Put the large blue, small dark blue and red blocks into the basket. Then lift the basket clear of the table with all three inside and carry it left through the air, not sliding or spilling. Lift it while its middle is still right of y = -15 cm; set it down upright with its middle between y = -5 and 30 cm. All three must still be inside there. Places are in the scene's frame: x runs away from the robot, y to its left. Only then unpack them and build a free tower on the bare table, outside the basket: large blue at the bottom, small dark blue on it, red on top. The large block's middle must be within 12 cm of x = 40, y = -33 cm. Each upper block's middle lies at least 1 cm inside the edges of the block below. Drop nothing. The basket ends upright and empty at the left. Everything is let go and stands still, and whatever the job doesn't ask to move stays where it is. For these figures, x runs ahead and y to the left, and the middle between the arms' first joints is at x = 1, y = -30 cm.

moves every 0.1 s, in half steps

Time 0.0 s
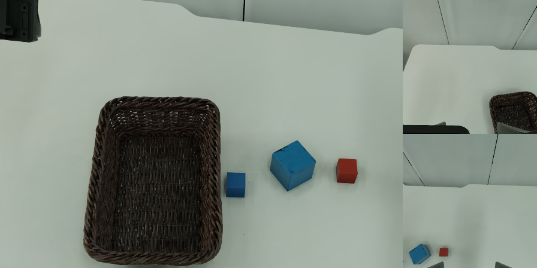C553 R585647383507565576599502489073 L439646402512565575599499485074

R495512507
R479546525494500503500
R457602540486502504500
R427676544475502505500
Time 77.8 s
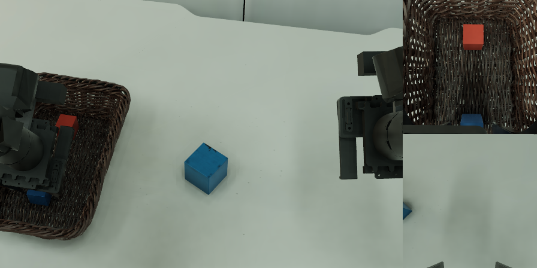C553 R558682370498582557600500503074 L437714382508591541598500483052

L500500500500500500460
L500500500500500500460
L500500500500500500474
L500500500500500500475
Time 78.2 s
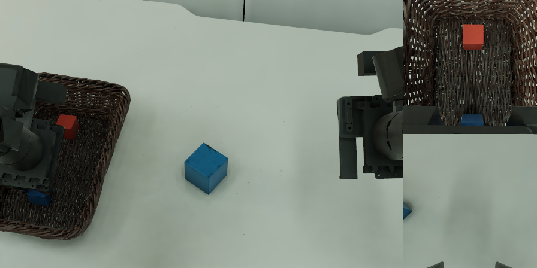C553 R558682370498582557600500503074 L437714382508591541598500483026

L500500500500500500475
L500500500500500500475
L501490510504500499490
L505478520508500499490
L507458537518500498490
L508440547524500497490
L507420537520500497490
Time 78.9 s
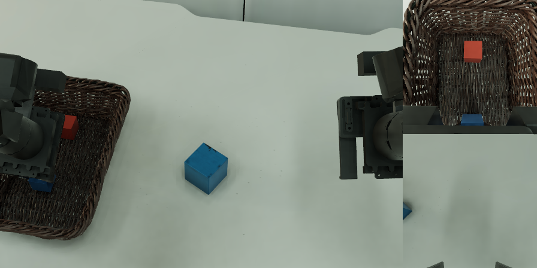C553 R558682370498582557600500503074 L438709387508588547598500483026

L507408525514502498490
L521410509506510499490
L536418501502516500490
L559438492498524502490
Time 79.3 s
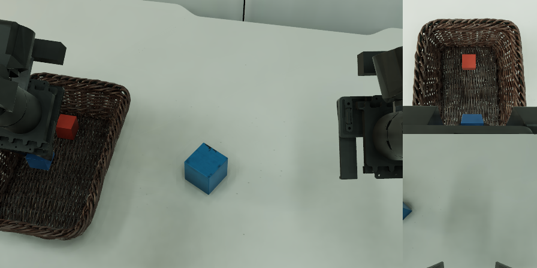C553 R558682370498582557600500503074 L441696388510588546598500479026

L575452486494528503490
L581470485494526503490
L581482489494520503490
L582498493494516503490
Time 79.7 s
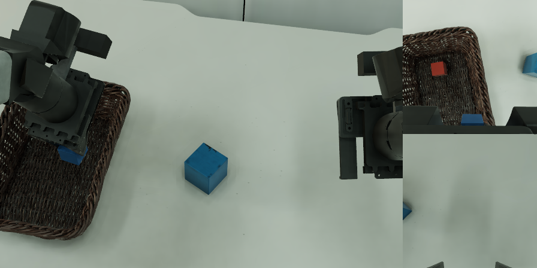C553 R558682370498582557600500503074 L455691386517590540593499462026

L580506495494512503490
L579506501496510503490
L577504504500510502490
L577502506502510502490
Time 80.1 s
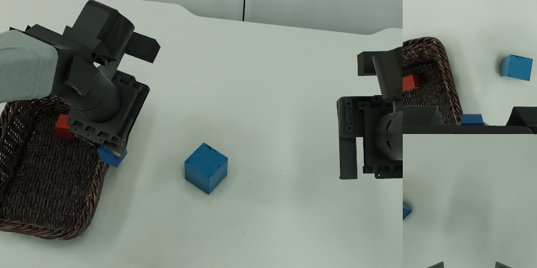C553 R558682370498582557600500503074 L469692386521591536588498453026

L578502508502510502490
L578500512504510501490
L576500512504512501490
L574500508504512501490
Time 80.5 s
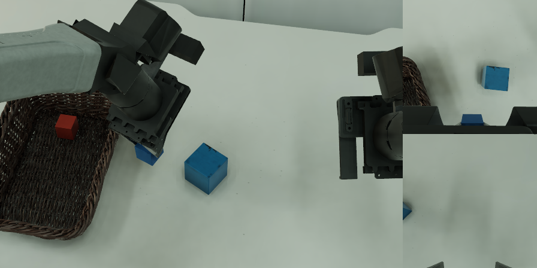C553 R558682370498582557600500503074 L483693388524591534584498445026

L571500504504512501490
L571502502502510502490
L571504504503510504490
L558522514501506504490
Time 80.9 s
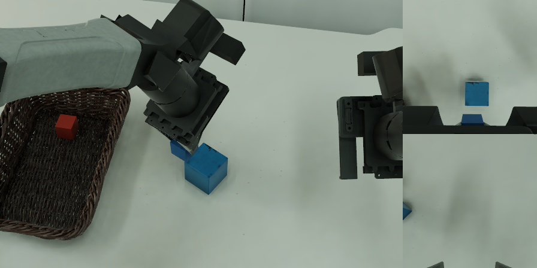C553 R558682370498582557600500503074 L495693389528590533579498438026

L545538520
L524538517
L513538508
L506534503
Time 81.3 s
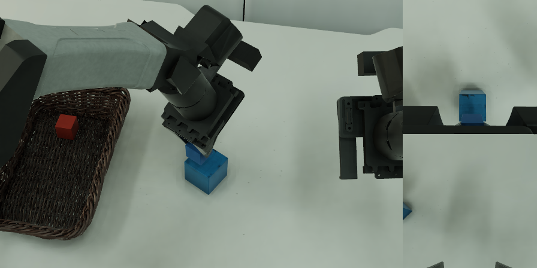C553 R558682370498582557600500503074 L500699392528591532578498438026

L504534499
L495542491
L488546484497498508490
L485542480495498509490
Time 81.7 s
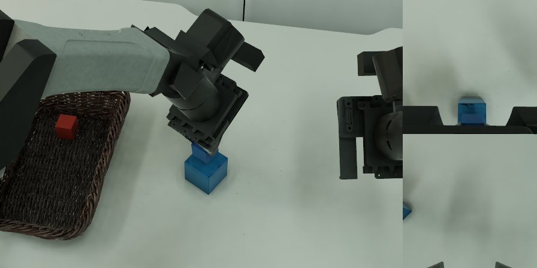C553 R558682370498582557600500503074 L501701394530589534578498438026

L490536485497498508490
L497528492497498506490
L497526490497498506490
L499522496499498506490
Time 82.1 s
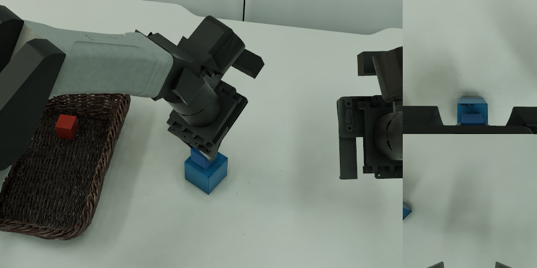C553 R558682370498582557600500503074 L501704394528590533578498438026

L506514501
L506510503
L506506501
L504504499
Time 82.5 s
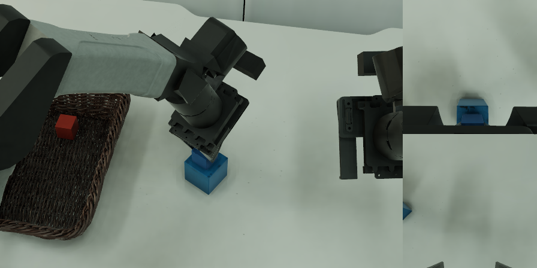C553 R558682370498582557600500503074 L502705394528590532578498438026

L504504497
L504504497
L504504497
L502504500
L500502500
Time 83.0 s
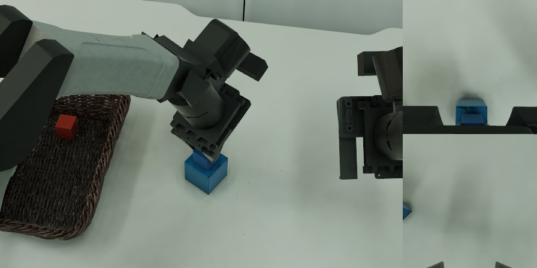C553 R558682370498582557600500503074 L502705394527590533579500438026

hold
hold
hold
L500502498498500500535
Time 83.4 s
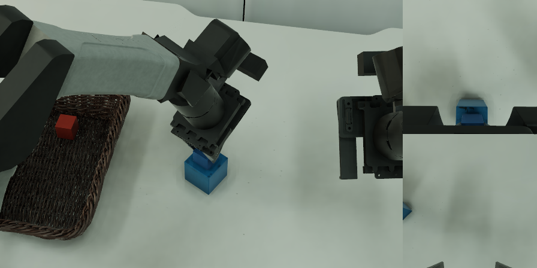C553 R558682370498582557600500503074 L502705394526590534579500439027

L500502498498502500535
L500502498498502500532
L500498498500502500510
L507484505502502498500
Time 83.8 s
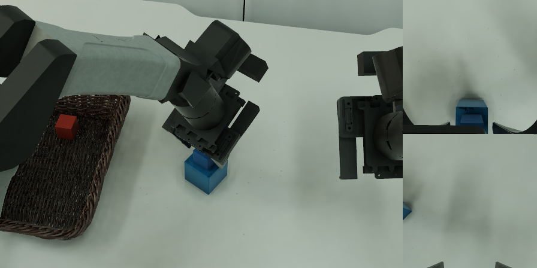C553 R558682370498582557600500503074 L502706394526591533579500439061

L512472511505502495500
L521448519509502491500
L526428525512502486500
L512412513509500491500
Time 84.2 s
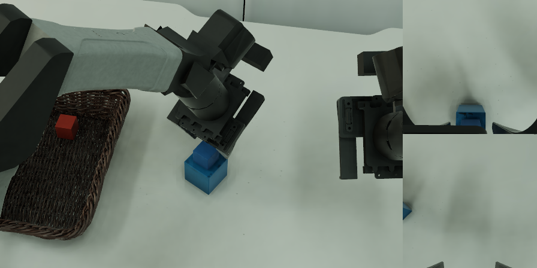C553 R558682370498582557600500503074 L504702396528590535579500439060

L496402499505500493500
L467418492502496498500
L447436495500492500500
L428462502498488502500
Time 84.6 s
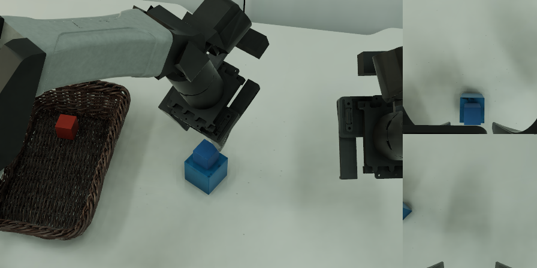C553 R558682370498582557600500503074 L500693394525591533580500439060

L411480512498484502500
L399492518498480500500
L399496518498480500500
L404496519502480498500
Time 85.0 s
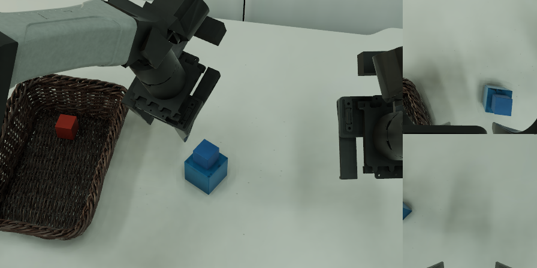C553 R558682370498582557600500503074 L486694398519592534587500450060

L408492523504480497500
L408490523504480497500
L410490524504480497500
L410492524506482497500
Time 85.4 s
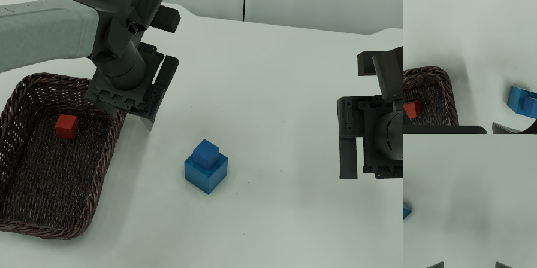C553 R558682370498582557600500503074 L472695403514592537593501462060

L410492522506482497500
L410492520504482497500
L410492518504484497500
L439490510503490495500
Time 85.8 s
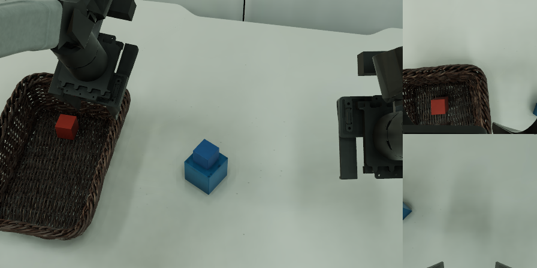C553 R558682370498582557600500503074 L458696408509592539597502474060

L446492505503494495500
L452492504503496495500
L450494503503494495500
L460494499504496497500
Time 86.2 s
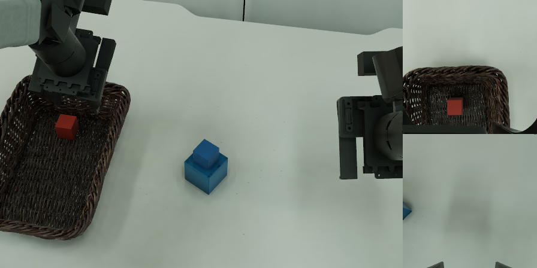C553 R558682370498582557600500503074 L451696410507591540598501479060

L467498496
L473502496504500497500
L473504496
L475506493
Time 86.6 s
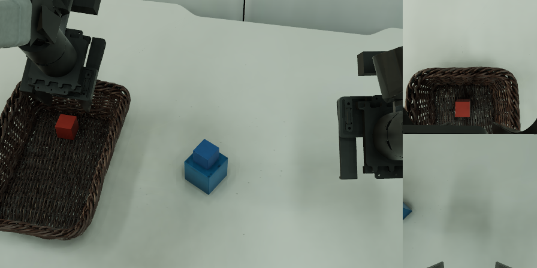C553 R558682370498582557600500503074 L447697412507591541598501480060

L477506493500500498500
L477508493
L477512493499498496500
L479514493
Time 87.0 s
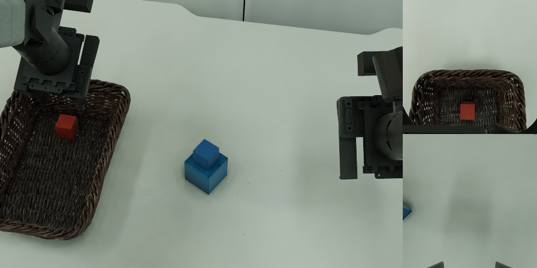C553 R558682370498582557600500503074 L445697413507590543598501482060

L484514486
L488512485
L492512485
L490510485
L490512485
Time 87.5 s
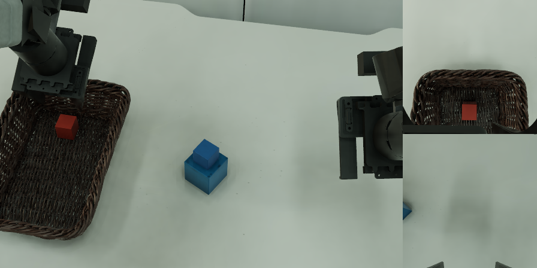C553 R558682370498582557600500503074 L444698413507590543598501482060

L490512485
L492506489
L497500494
L500496500
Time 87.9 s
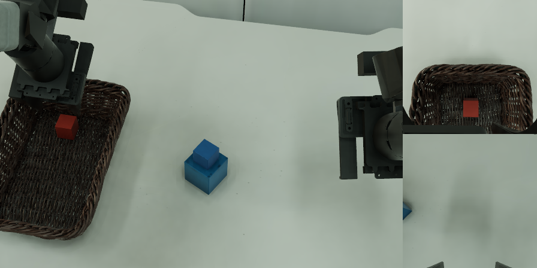C553 R558682370498582557600500503074 L443700411508591541598500482060

L500494500
L500492502
L500494502
L500494502
L500494502
L498494502
L500494500
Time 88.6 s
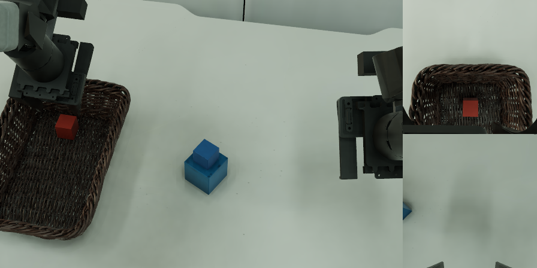C553 R558682370498582557600500503074 L443699411508591541598500481060

hold
hold
hold
hold
L499512494
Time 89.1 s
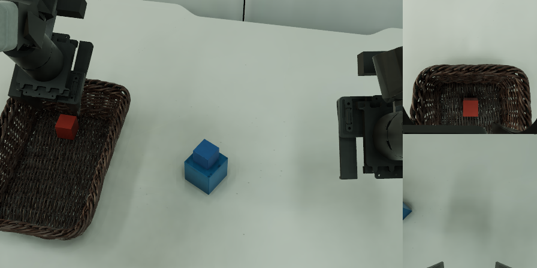C553 R558682370498582557600500503074 L443699411508591542598500481060

L497522490
L497542492
L499552496498502502500
L500546498
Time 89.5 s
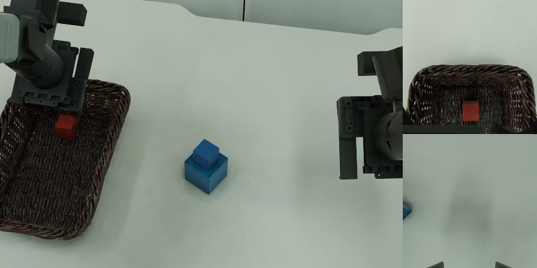C553 R558682370498582557600500503074 L443703412509589545598500481060

L497556494492502503500
L499560496490502503500
L499558494490502503500
L499552492490502503500
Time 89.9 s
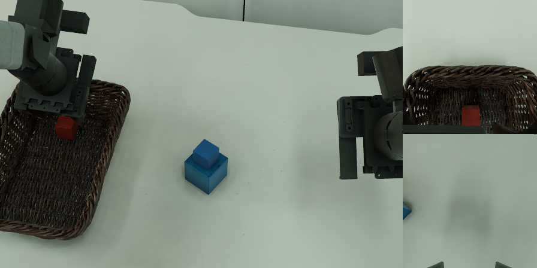C553 R558682370498582557600500503074 L443708412509589545598500481060

L499546492490502503500
L499540492490500503500
L500536498490500501500
L501532504492500501500
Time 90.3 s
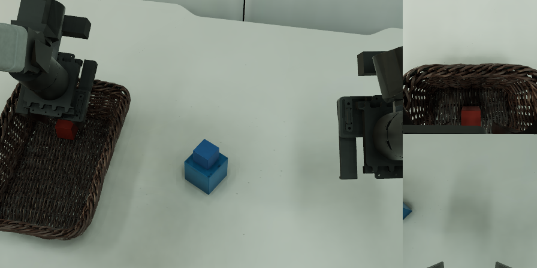C553 R558682370498582557600500503074 L443710412509590543598500481060

L501528506494500501500
L502522516
L503518522
L503518522
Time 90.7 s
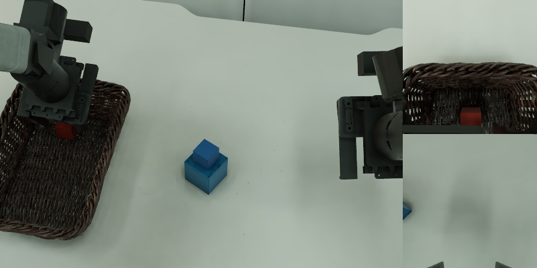C553 R558682370498582557600500503074 L443712412508590542598500481060

L503514520
L502512518
L502510516
L502512514
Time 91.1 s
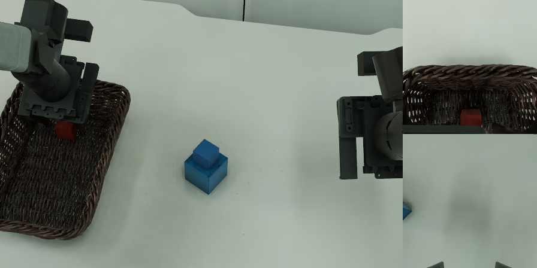C553 R558682370498582557600500503074 L443712413508590542598500481060

L502512514
L501510510
L501506506
L501500504
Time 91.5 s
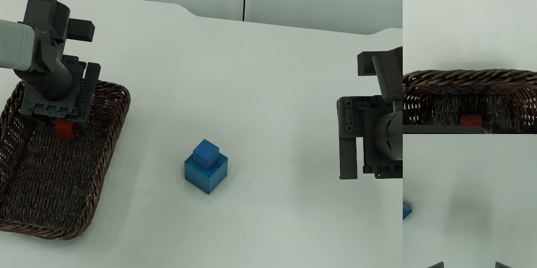C553 R558682370498582557600500503074 L444714414508591541598500481060

hold
hold
hold
hold
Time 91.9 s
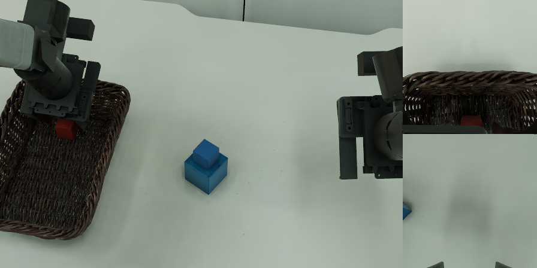C553 R558682370498582557600500503074 L444713415508590542598500481060

L500502498498502500460
L500502498498502500460
L500502498500500500460
L500500498500500500474
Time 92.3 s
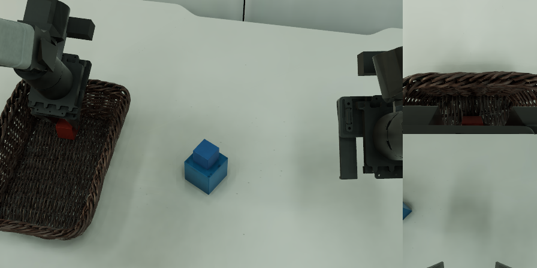C553 R558682370498582557600500503074 L444713415508590542598500481025

L499502496498500500476
L499500496498500500476
L500500498500500500476
L503486508504500499490
L505470520510500499490
L506444529514500498490
L507418539520500497490
L509396533520502497490
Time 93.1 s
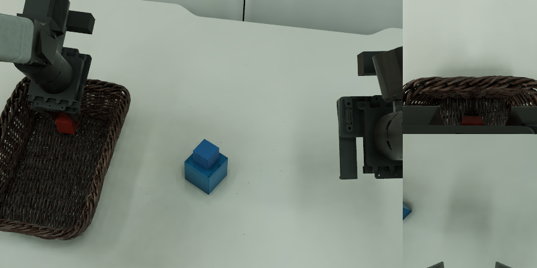C553 R558682370498582557600500503074 L444710417509590543598500481025

L511378525518502498490
L526378513514510498490
L539384507512516498490
L555404490510522499490
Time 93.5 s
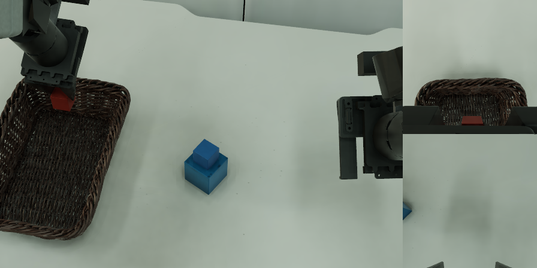C553 R558682370498582557600500503074 L445696417510590543598500478025

L576418480508528499490
L585432470504528499490
L586440468504526499490
L586450468506524497490
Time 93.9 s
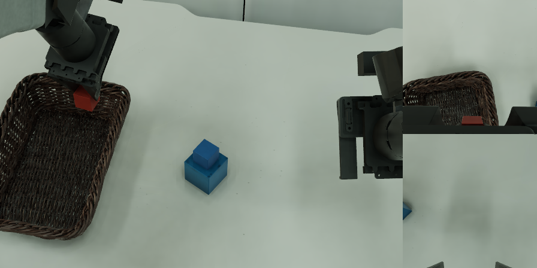C553 R558682370498582557600500503074 L457690411514592537593500464025

L586456466506522497490
L586460466506520497490
L588464466508520497490
L589468470508518497490
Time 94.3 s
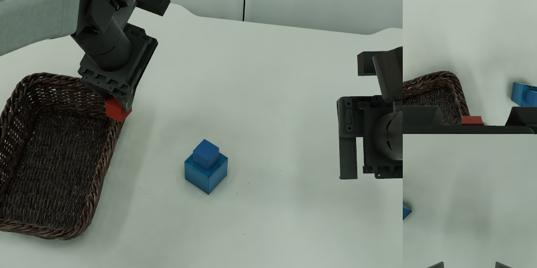C553 R558682370498582557600500503074 L471689404519592533587500451025

L586472468508516497490
L582474467507514495490
L578480463508514497490
L575482460506514497490
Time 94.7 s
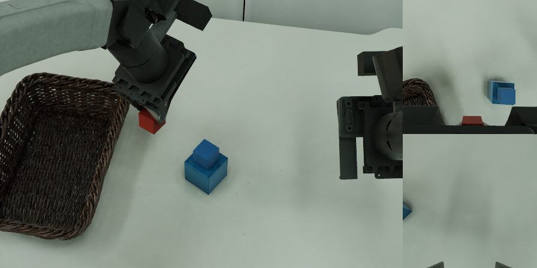C553 R558682370498582557600500503074 L484687398524592531581499441025

L575482460506512497490
L578488467508510497490
L575494476506508499490
L557500486
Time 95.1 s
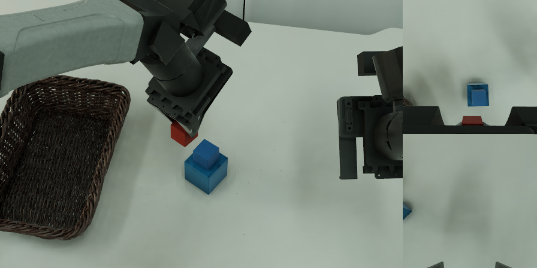C553 R558682370498582557600500503074 L496687391528591530575498434025

L536516501
L519526509504494501490
L516530514506492499490
L511520507504494501490
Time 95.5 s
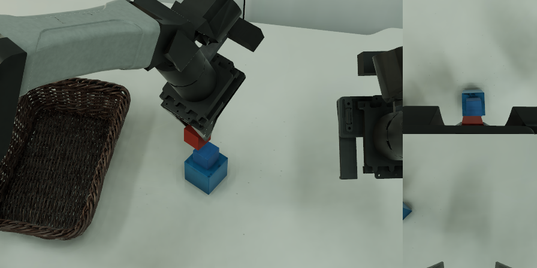C553 R558682370498582557600500503074 L499690393529590531576498435025

L504522499
L501526494
L501526494
L501524494
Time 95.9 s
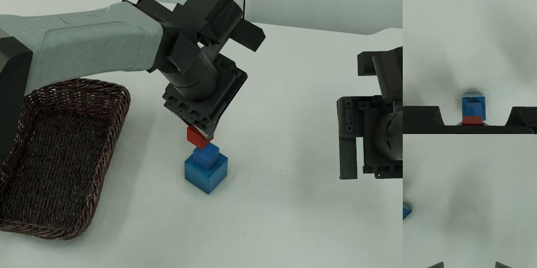C553 R558682370498582557600500503074 L500691394529590532576498435025

L504522497
L506520497
L510514503
L515506508
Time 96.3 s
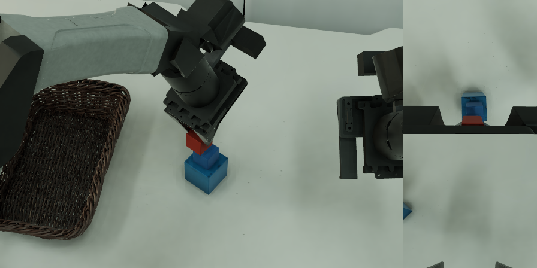C553 R558682370498582557600500503074 L500695394527591530576499435025

L515500508
L513496506
L513494504
L510494503
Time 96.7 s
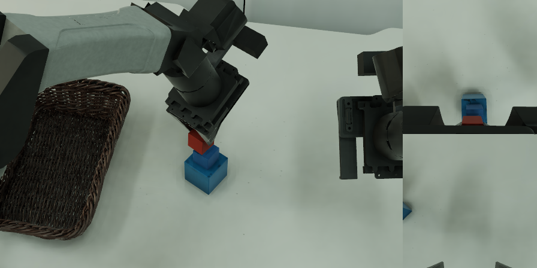C553 R558682370498582557600500503074 L501695395527591530576499436025

L510496503
L508498501
L508498501
L504498501
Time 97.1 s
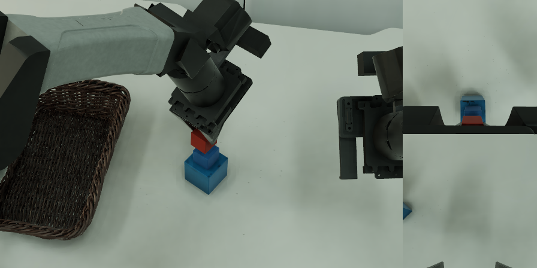C553 R558682370498582557600500503074 L502694395527591532577500436025

hold
hold
hold
L502506500
L504510499
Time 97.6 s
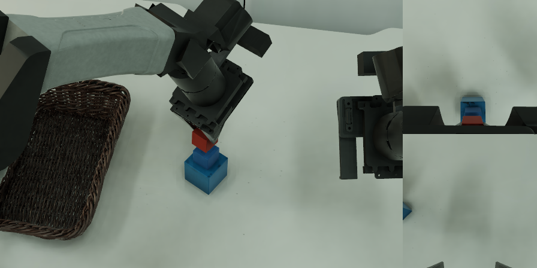C553 R558682370498582557600500503074 L502695395527591533577500436025

L504516497
L501520496
L497522494
L493520491
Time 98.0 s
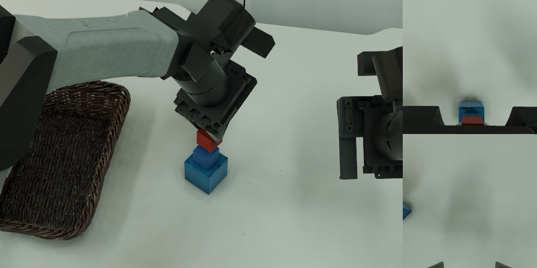C553 R558682370498582557600500503074 L504696396528590534577500436025

L490518489
L488518487494500503490
L488518487494500503490
L488518485495500505490
L488518485495500505490
L488516487495500505490
